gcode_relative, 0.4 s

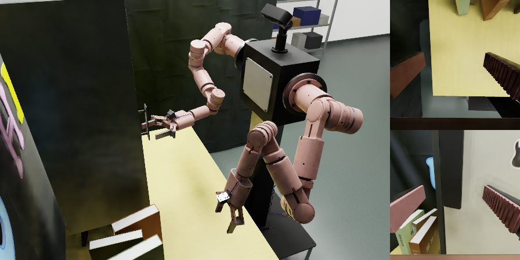R 553 124 481, 92 38 9, 38 -93 0, 81. L 391 451 293, 27 2 -96, 1 -100 -2, 81. Camera 691 1009 1090, -28 -78 -56, -94 34 0

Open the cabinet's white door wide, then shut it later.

T1 G91 G1 X-0.4 Y1.2 Z0.7 A0.1 B-0.2 C0.5 S10.5
T2 G91 G1 X0.1 Y0.0 Z0.1 A-0.1 B-0.1 C-0.1 S81.4
